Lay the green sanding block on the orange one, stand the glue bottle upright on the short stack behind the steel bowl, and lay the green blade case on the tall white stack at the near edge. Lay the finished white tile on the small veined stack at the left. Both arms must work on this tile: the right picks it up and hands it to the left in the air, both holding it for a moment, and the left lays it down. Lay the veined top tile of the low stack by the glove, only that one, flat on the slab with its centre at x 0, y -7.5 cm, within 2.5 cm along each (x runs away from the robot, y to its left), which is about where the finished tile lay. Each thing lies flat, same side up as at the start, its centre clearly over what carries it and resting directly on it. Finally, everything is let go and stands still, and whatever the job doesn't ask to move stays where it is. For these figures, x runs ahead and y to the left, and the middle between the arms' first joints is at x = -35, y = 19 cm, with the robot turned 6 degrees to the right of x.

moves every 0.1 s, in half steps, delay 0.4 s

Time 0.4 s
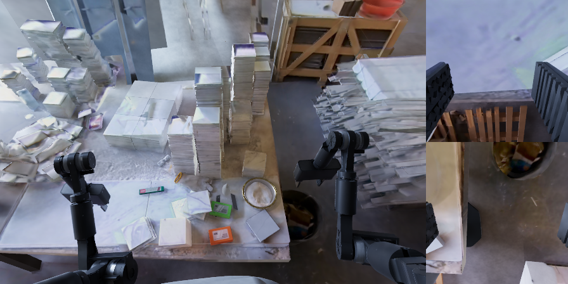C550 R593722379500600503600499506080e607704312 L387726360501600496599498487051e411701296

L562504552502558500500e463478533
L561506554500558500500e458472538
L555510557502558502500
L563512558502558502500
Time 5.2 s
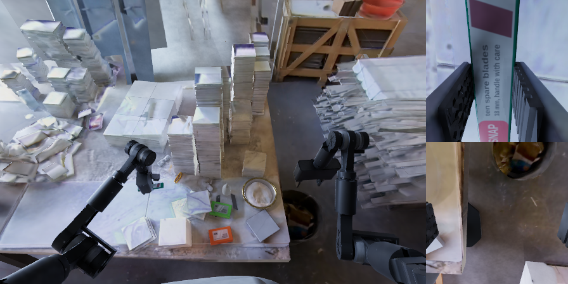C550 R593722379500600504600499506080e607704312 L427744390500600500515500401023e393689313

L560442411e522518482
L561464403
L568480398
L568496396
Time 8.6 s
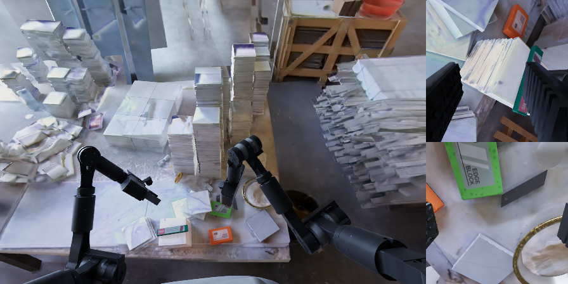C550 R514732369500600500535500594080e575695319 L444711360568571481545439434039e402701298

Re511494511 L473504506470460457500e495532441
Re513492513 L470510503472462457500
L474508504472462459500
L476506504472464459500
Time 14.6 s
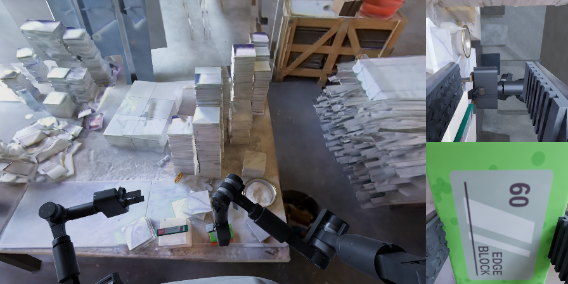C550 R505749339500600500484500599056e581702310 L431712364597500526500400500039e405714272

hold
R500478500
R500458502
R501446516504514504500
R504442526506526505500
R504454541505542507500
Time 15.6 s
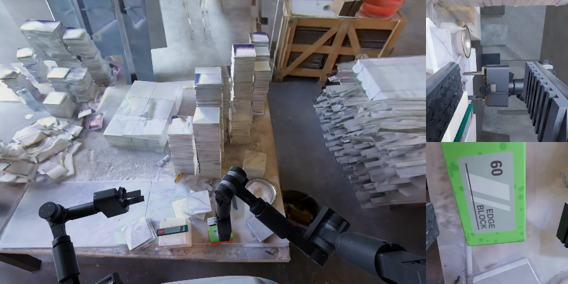C550 R507738343499600502499498600079e580701311 L431712364597500526500400500039e405714272

R509468557507560509500
R507472557507560511500
R507476557507560511500
R509486559507560511500
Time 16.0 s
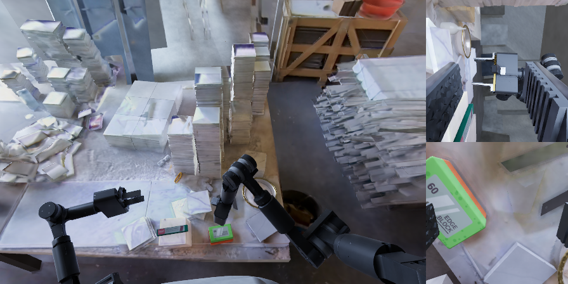C550 R509731356494599509544494590079e577701311 L431712364597500526500400500039e405714272

R510496561507560511500e485492507
R510508561505558509500e489492507
R514516564505556507500
R508514545503540506500
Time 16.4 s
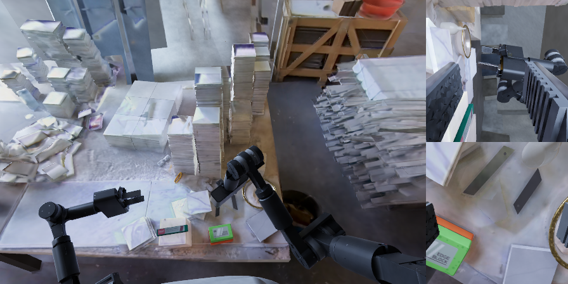C550 R511725369494598518581494559079e572700310 L431712364597500526500400500039e405714272

R503512528502524504500
R501508514502512502500e505496509
Re509498507
hold
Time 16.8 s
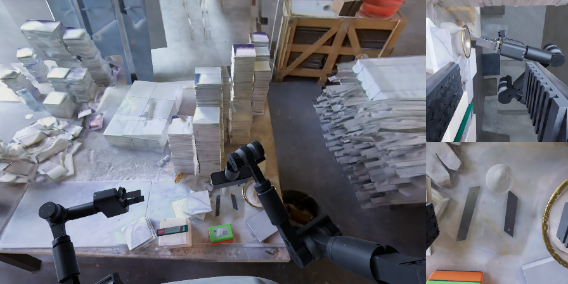C550 R514727382497597525598498519079e568699310 L431712364597500526500400500039e405714272

hold
hold
R501514506
R501532510
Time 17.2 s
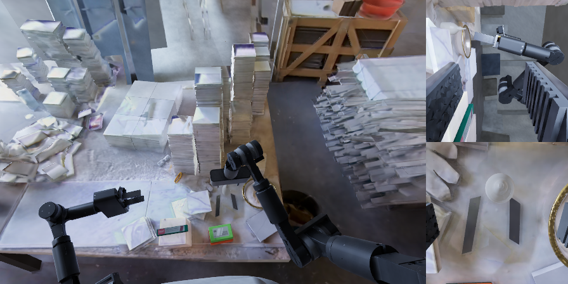C550 R513728384497596526599500512079e568699310 L431712364597500526500400500039e405714272

R503562516498502500500
R500584522
R500584518e518506500
R501574514e518502504
R505552511
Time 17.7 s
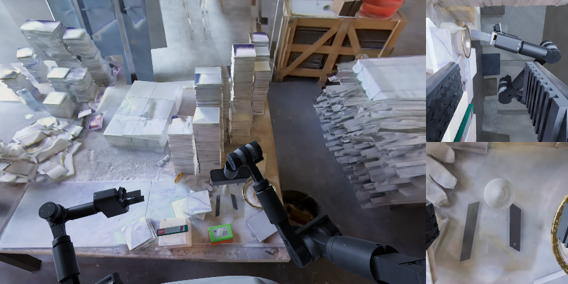C550 R513733387497596527599500511079e568699310 L431712364597500526500400500039e405714272

R504532504
R500516502
R500504500
hold
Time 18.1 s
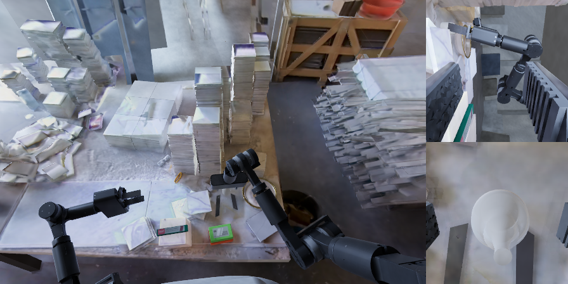C550 R513749391497597526599500510079e570700310 L431712364597500526500400500039e405714272

hold
hold
R500502498500500500460
R500500498500500500460
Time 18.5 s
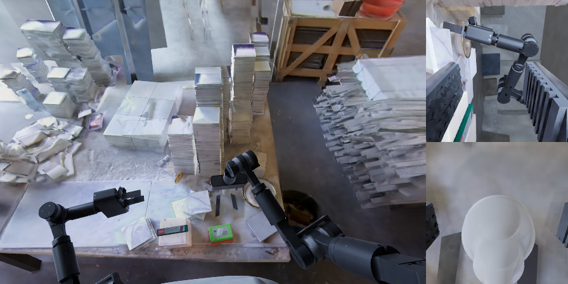C550 R513751392497597526599500510079e571700310 L431712364597500526500400500039e405714272

R500500500500500500460
R500500500500500500460
R502500500500500500461
R500500500500500500461
R500500500500500500461
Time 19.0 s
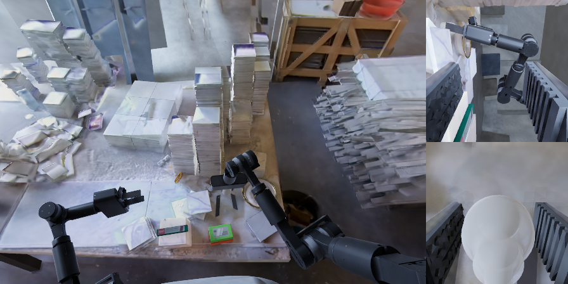C550 R513751392497597526599500510042e571700310 L431712364597500526500400500039e405714272

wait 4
R500482500
R500462500
R500458502
R498460504
R498478502
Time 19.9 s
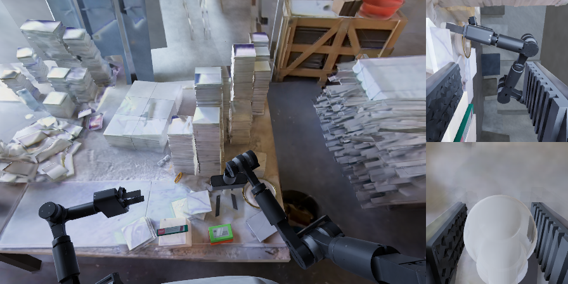C550 R513751391497597526599500510039e571700310 L431712364597500526500400500039e405714272

R500494502e509496509
Re509498507
hold
hold
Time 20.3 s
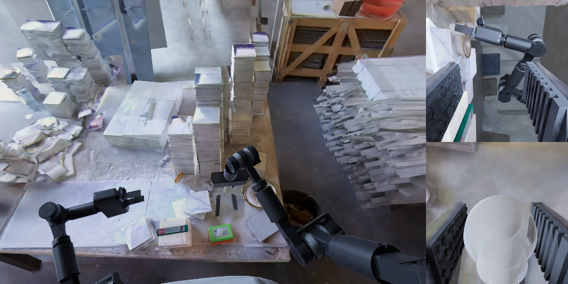C550 R514744391498597525599499510039e570699311 L431712364597500526500400500039e405714272

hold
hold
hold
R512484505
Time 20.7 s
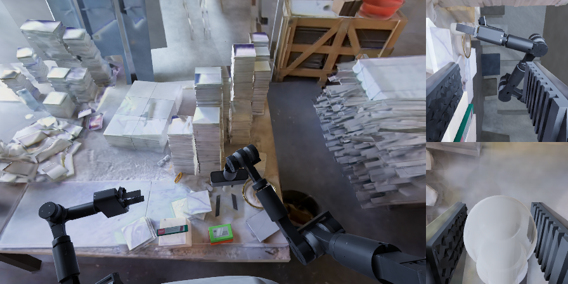C550 R513743391497597526599500510039e571699312 L431712364597500526500400500039e405714272

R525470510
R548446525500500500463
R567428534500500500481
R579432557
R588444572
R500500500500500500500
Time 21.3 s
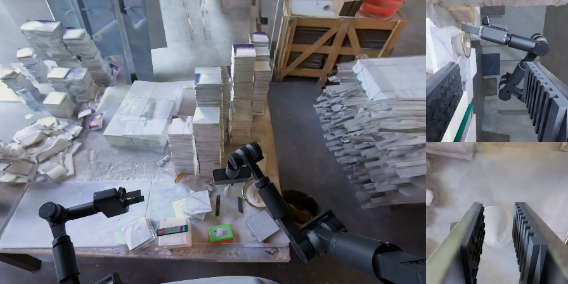C550 R517739392497597525599500511009e573698314 L431712364597500526500400500039e405714272

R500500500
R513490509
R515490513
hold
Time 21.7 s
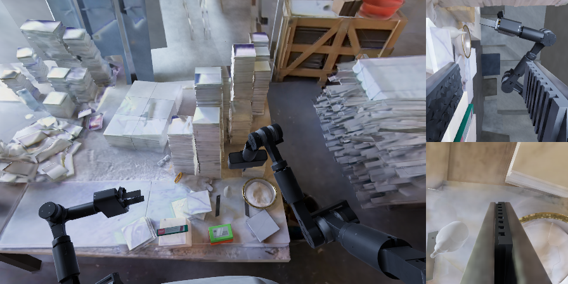C550 R531727402497597526599500511000e581694322 L431712364597500526500400500039e405714272

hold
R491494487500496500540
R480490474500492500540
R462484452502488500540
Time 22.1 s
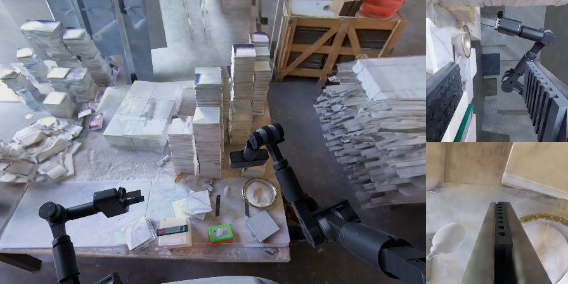C550 R532727403497597525599500511000e581693322 L431712364597500526500400500039e405714272

R450480435502484500540
R448498433502482500529
R452516435500484500510
R466522453500490500500
R479522470500494500500
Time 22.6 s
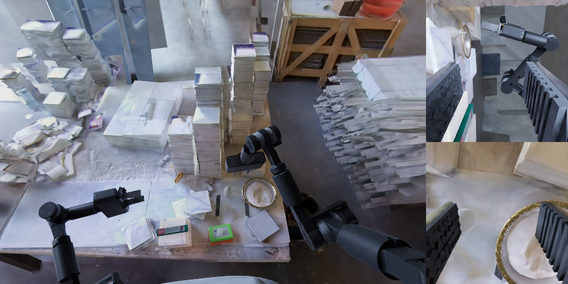C550 R526724395496597525598500518060e580695320 L431712364597500526500400500039e405714272

R489514485
R496504496
hold
hold
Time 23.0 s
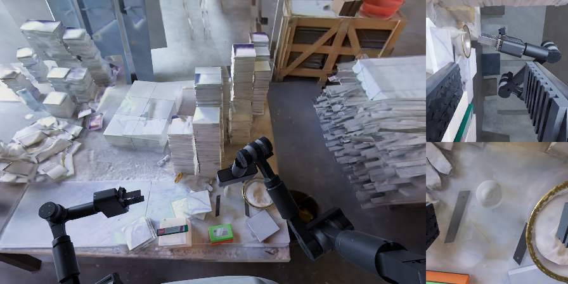C550 R518727384493597525596499527079e578699315 L431712364597500526500400500039e405714272

R498518502
R493536505
R491564511
R491586515500502502500
R493588513
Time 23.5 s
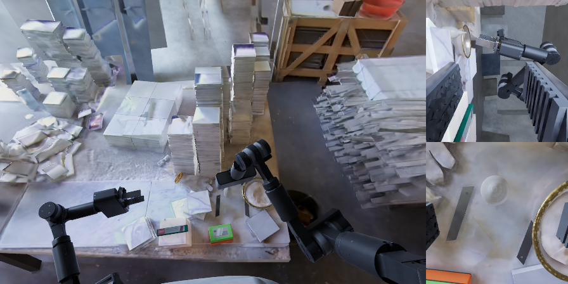C550 R517728383493597525596500528079e578700314 L431712364597500526500400500039e405714272

R497580512
R499554508
R500532504
R498514502
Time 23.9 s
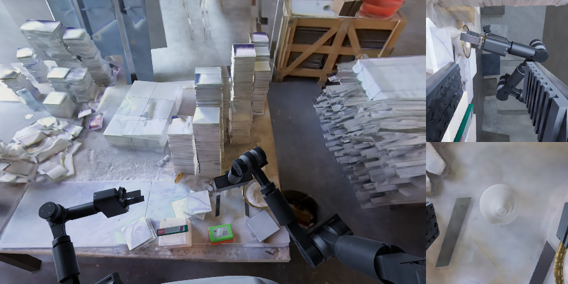C550 R514742386492596526596500527079e578702311 L431712364597500526500400500039e405714272

R500504500
hold
hold
R500500500498500500460
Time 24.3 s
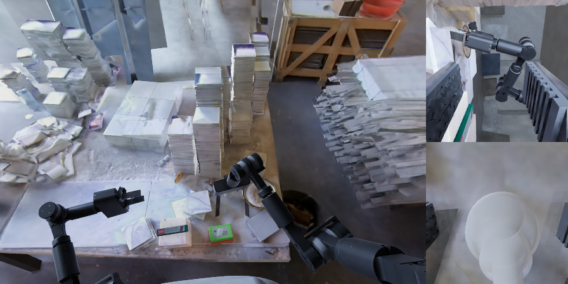C550 R514752388492596526596500527079e578703309 L431712364597500526500400500039e405714272

R500500500500500500460
R500500500500500500460
R500502498498500500460
R500500502500500500461
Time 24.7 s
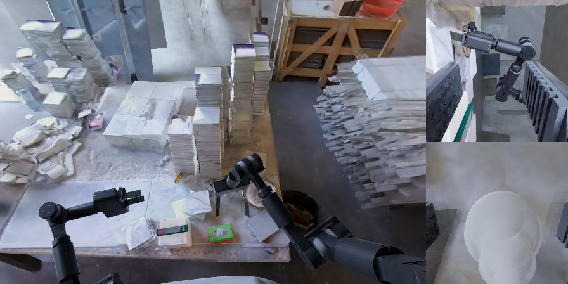C550 R514752388492596525596500527070e577703309 L431712364597500526500400500039e405714272

R500500500500500500461
R500500498500500500461
hold
hold
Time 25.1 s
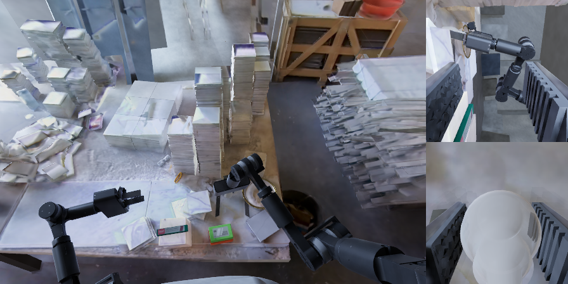C550 R514753388492597525596500527039e577703309 L431712364597500526500400500039e405714272

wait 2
R500482500
R500462502
R500458504
R498460502
R500476502
R500492502
hold
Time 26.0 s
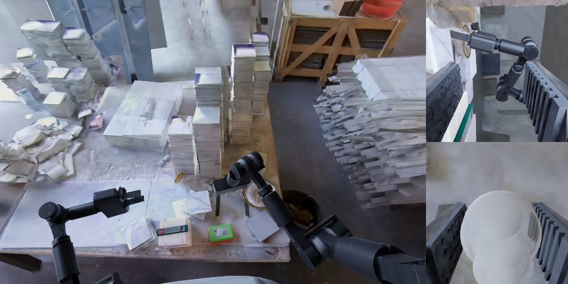C550 R514749388493597524596500527039e577702310 L431712364597500526500400500039e405714272

hold
R511486507
R525470512
R550448527
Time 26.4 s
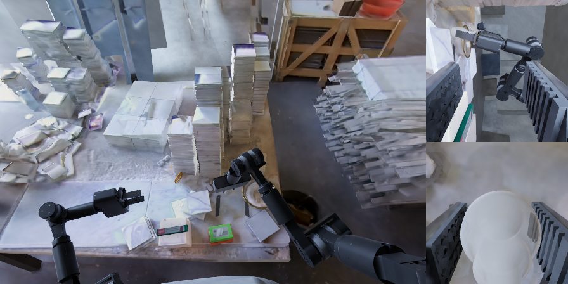C550 R514744388493597525596500528039e577701311 L431712364597500526500400500039e405714272

R569430536
R581434562
R585446580
R582470596
R576490607
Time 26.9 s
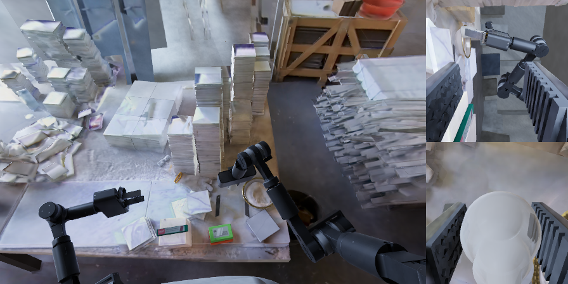C550 R520736391492597524596501528039e580699315 L431712364597500526500400500039e405714272

R562500590
R550502573
R528514543
R514526519
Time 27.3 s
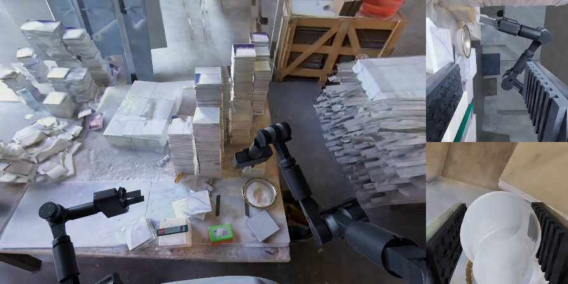C550 R537727408492597525596501528039e588692325 L431712364597500526500400500039e405714272

R506526505
R502522500
R500512500
R502504498
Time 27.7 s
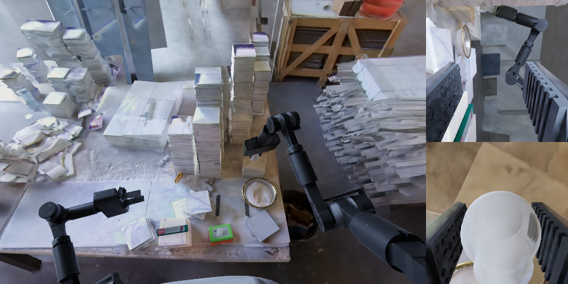C550 R545729421492596526596501527039e590686331 L431712364597500526500400500039e405714272

hold
hold
hold
hold
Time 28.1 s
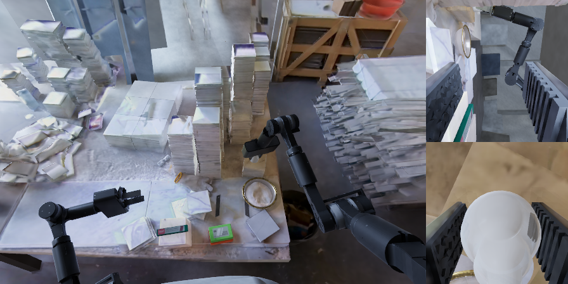C550 R545732422492596525596501527039e590687330 L431712364597500526500400500039e405714272

R500500500500500500531
R500502500500500500531
R500502500500500500523
hold
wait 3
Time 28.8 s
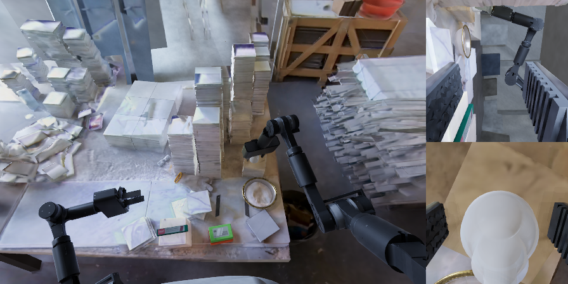C550 R545733422492596525596501527068e590687330 L431712364597500526500400500039e405714272

R500484496
R501468492
R503448488
R505432484
R505444490
R504460496
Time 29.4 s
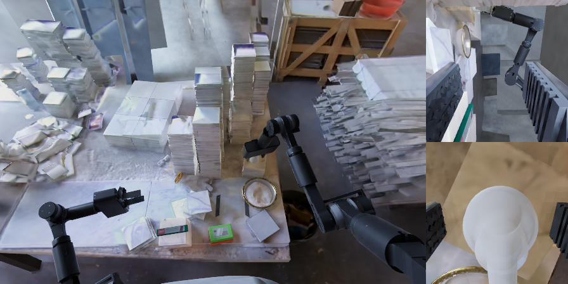C550 R546731421492597525596501528070e591687330 L431712364597500526500400500039e405714272

R502480498
R500494502
hold
hold
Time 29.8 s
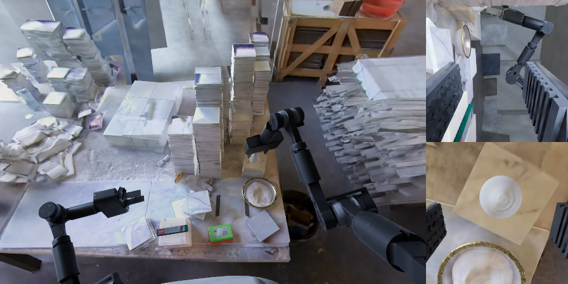C550 R546721418492596525596501528070e592686332 L431712364597500526500400500039e405714272

hold
R496508480502508498460
R490516461506518499460
R479534426510530499460
R471546397512542497465
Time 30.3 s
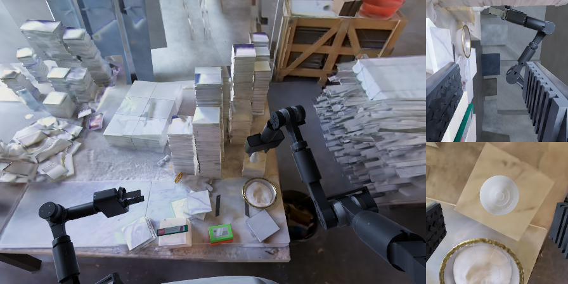C550 R547718417492597525596501528070e592686331 L431712364597500526500400500039e405714272

R463554380514546497479
R461556374514548499500
R460558370514548499500
R458558370512546497500
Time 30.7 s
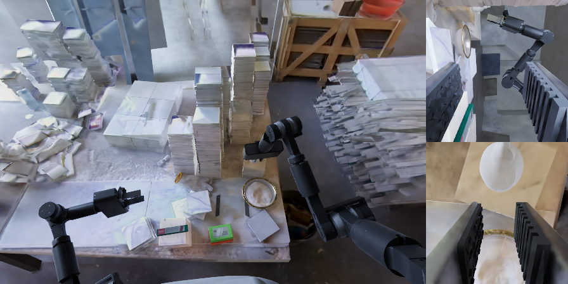C550 R546722407500595532600498507011e591694323 L431712364597500526500400500039e405714272

R457554376510538499500
R460548386510534499500
R472536415506524499500
R477526442502514500500e496506474
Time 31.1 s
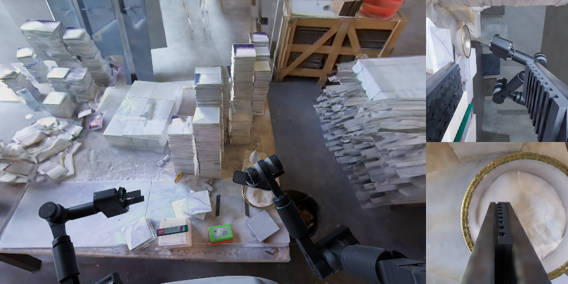C550 R540733382517590541594497467000e583708301 L431712364597500526500400500039e405714272

R488512473500506500500e506502499
hold
hold
hold
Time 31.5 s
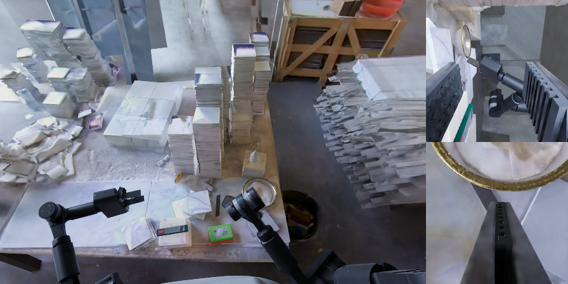C550 R533742362528587541584499446000e575714284 L431712364597500526500400500039e405714272

hold
R507516509
R512534517
R520548522500502502500
R522558528
R520546520e525502510
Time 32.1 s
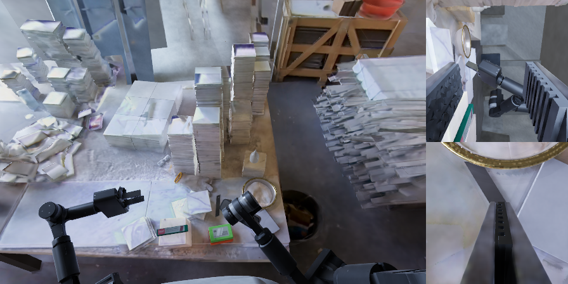C550 R532743360528587541583499445000e576714284 L431712364597500526500400500039e405714272

R513528511e521500512
R507516507
R502512500
R500506500
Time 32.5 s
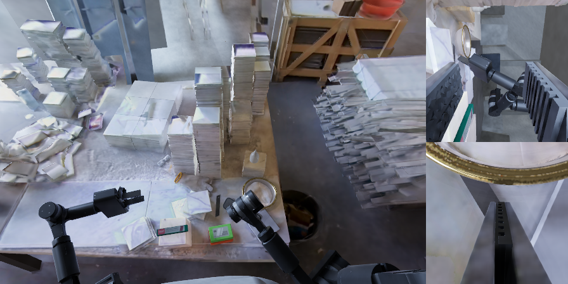C550 R535752365527587541583501444000e579714284 L431712364597500526500400500039e405714272

hold
hold
hold
R494504499
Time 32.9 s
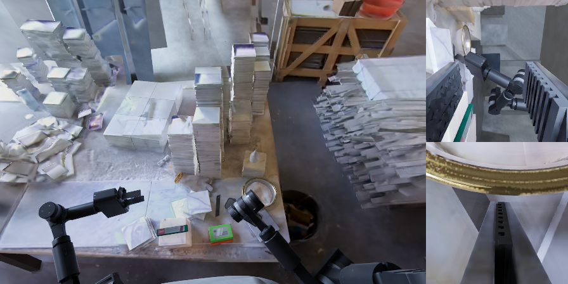C550 R536755367527587541583501444000e582714285 L431712364597500526500400500039e405714272

R488506501500496500500
R482504504500494500500
R477504506500494500500
R475504510500492500500
R475502512500492500500
R475502514498492500500
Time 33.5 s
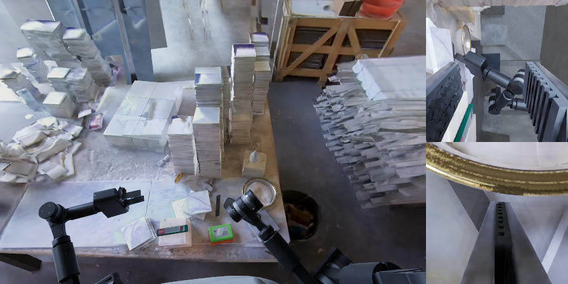C550 R535755368527586542584501445000e581714285 L431712364597500526500400500039e405714272

R500500500500500500500
R500500500500500500500
R496504502
hold
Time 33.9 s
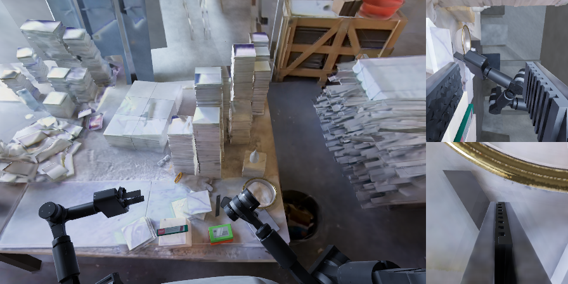C550 R531755370525586544586501448000e580713287 L431712364597500526500400500039e405714272

hold
hold
R498502502
R496506502
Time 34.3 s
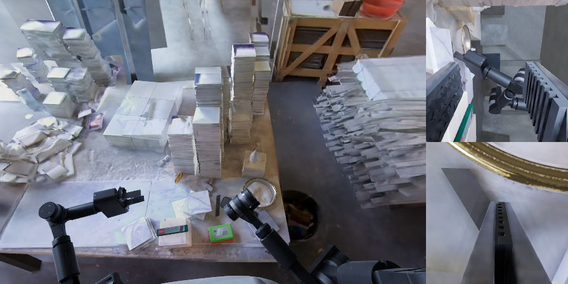C550 R532755370526586543586500448000e579713287 L431712364597500526500400500039e405714272

R489504505500496500500
R485502509
R485500509500496500500
R483500508
R483500508500496500500
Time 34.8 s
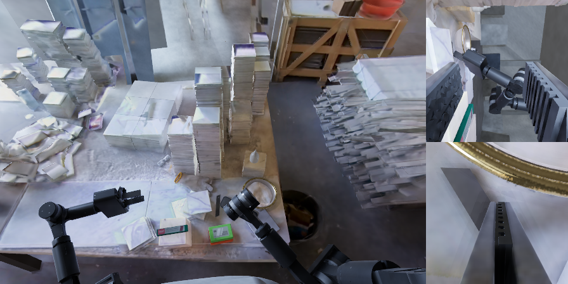C550 R531755371526586544586500449000e579713287 L431712364597500526500400500039e405714272

R483500510500494500500
R483500510
R483500508500496500500
R483500508e502492518
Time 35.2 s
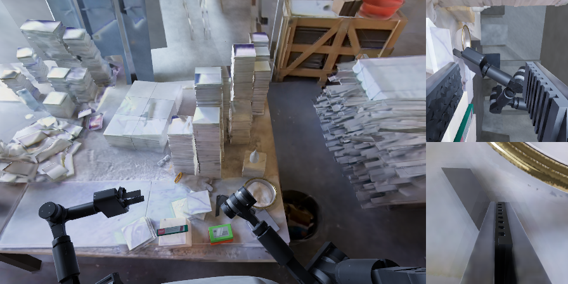C550 R528755373524586545587500451000e577712289 L431712364597500526500400500039e405714272

R485500509500496500500e502492520
R493498507
hold
hold
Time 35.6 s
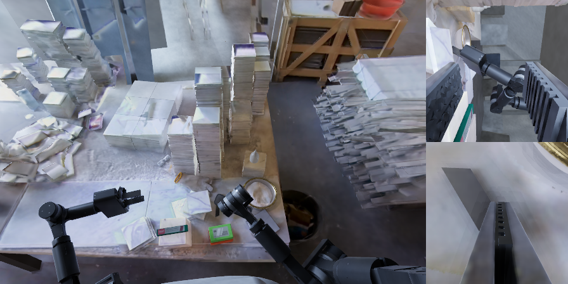C550 R524755375522586546589501455000e576711291 L431712364597500526500400500039e405714272

hold
R500480496
R503462494
R503458494
R503462492
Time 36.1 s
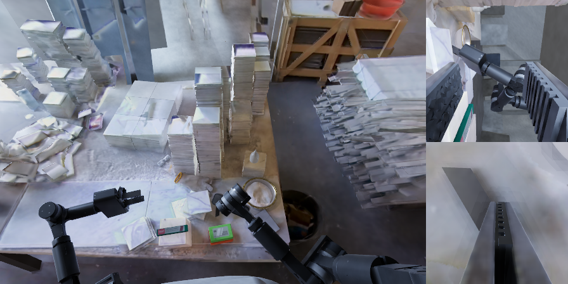C550 R522755375522586546590501456000e576710293 L431712364597500526500400500039e405714272

R502478496
R500494500
hold
hold
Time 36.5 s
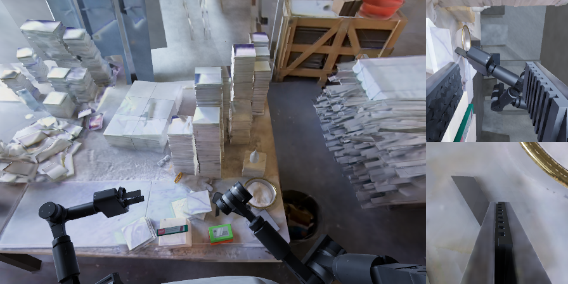C550 R523749373522586545590500456000e576710294 L431712364597500526500400500039e405714272

R515490489495508506540
R532482477489516509540
R560470459483530514540
R579460445476542522525
R599468447474548524509
